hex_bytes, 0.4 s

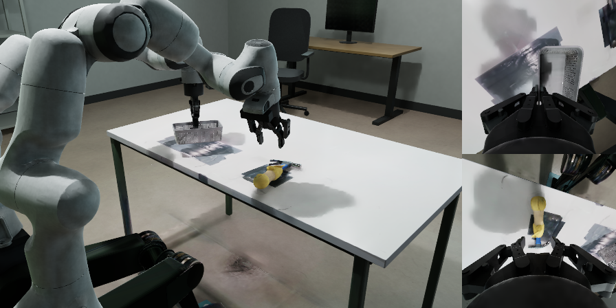R 121 460 1184, 15 96 25, -86 0 50, 60. L -143 500 1498, 2 99 -13, 22 -13 -97, 4. Camera 608, 0 39 92, 100 1 0

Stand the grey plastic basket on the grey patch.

8008008008008008004C87596778DB8037EA8DDFFF
